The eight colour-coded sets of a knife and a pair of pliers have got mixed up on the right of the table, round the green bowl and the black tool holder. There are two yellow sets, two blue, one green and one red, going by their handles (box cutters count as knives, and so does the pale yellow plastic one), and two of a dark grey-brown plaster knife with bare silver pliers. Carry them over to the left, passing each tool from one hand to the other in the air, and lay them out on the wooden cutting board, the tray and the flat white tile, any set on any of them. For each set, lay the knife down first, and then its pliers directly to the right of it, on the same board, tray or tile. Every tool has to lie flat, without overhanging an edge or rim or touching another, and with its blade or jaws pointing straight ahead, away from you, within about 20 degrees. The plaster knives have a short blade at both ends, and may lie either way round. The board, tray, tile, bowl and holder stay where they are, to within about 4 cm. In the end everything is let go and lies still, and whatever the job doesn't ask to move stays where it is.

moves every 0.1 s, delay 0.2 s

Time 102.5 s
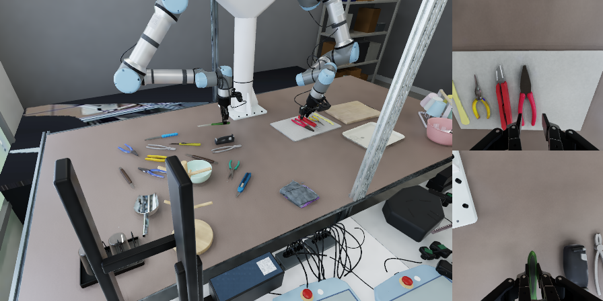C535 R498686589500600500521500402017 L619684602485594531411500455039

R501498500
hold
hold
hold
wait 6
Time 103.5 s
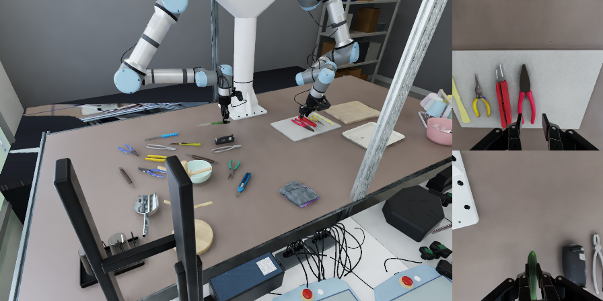C535 R498685589500600500521500402017 L619683602484594531411500455039

hold
R501500500500498500490
R504500500500495500490
R507500501500491500490
R510500502500487500490
R513501502500483500490
R516500503500480500490
R520500503500476500490
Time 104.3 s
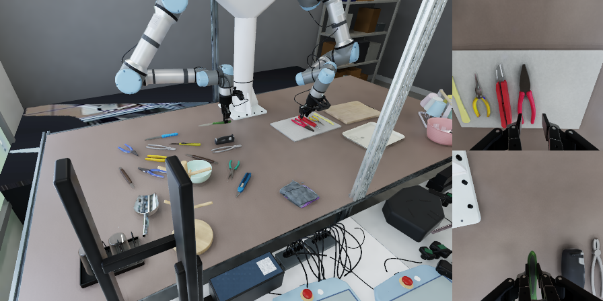C535 R500685590501600500527500404017 L619683602484594531411500455039

R522499504500473500490
R525498504500470500490
R528498505499467500490
R530497505499464500490
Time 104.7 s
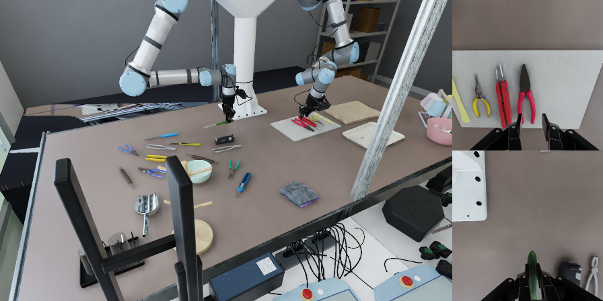C535 R504685590501600500545500411017 L619683602484594531411500455039

R532496506499462500490
R534494506499460500490
R535493506499458500490
R537492507499457500490
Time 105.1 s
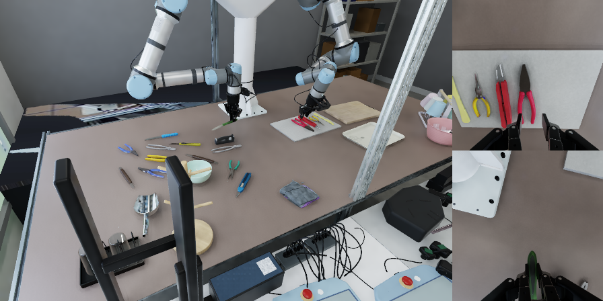C535 R512684592501600500569499427017 L619683602484594531411500455039

R538491507499456500490
R539489507499455500490
R540488508500454500490
R540486508500454500490
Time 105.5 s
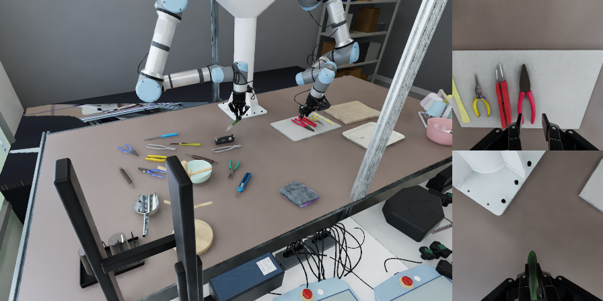C535 R520682593501600500590499456017 L619683602484594531411500455039

R540485508500453501490
R539484509500454501490
R539483509499454501490
R538482509499455500490
